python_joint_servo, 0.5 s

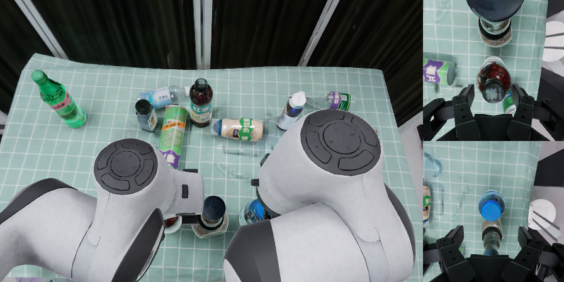R joints 19 -32 5 -155 3 123 64, 325 -104 267, 0 0 -100, -100 -5 0, 76. L joints -12 -25 -15 -163 -10 138 24, 315 99 185, 0 -1 -100, -100 -6 0, 54. Camera 218 15 844, 37 -2 -93, 4 -100 4
right.servo_j([0.334, -0.565, 0.085, -2.711, 0.053, 2.147, 1.112])
right.gripper.move(0.076)
left.servo_j([-0.210, -0.439, -0.263, -2.841, -0.171, 2.409, 0.411])
left.gripper.move(0.054)

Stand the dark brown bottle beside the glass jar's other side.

left.servo_j([-0.208, -0.510, -0.252, -2.816, -0.170, 2.313, 0.418])
